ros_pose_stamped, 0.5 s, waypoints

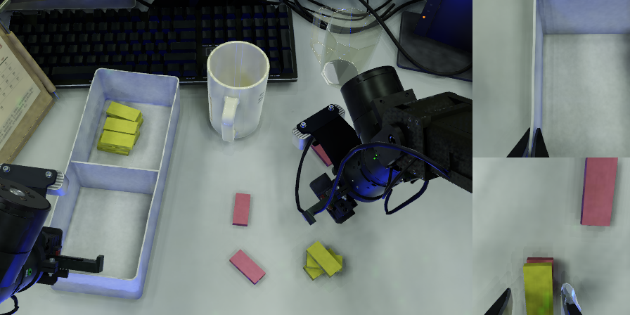R 344 -173 29, 20 15 -97, 58 -81 -1, 34. L 260 189 60, 56 -8 -83, -14 -99 0, 2. Camera -5 -5 711, 51 -4 -86, -1 -100 4
right_pose: {position: {x: 0.3443, y: -0.1730, z: 0.0285}, orientation: {x: -0.944, y: -0.304, z: -0.121, w: 0.043}}
right_gripper: {position: 0.0336}
left_pose: {position: {x: 0.2603, y: 0.1886, z: 0.0597}, orientation: {x: 0.953, y: -0.065, z: 0.294, w: 0.021}}
left_gripper: {position: 0.0021}

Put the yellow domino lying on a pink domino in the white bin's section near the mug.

right_pose: {position: {x: 0.3419, y: -0.1766, z: 0.0221}, orientation: {x: -0.946, y: -0.301, z: -0.112, w: 0.038}}
right_gripper: {position: 0.0345}
left_pose: {position: {x: 0.2602, y: 0.1887, z: 0.0597}, orientation: {x: 0.953, y: -0.066, z: 0.294, w: 0.021}}
left_gripper: {position: 0.0003}
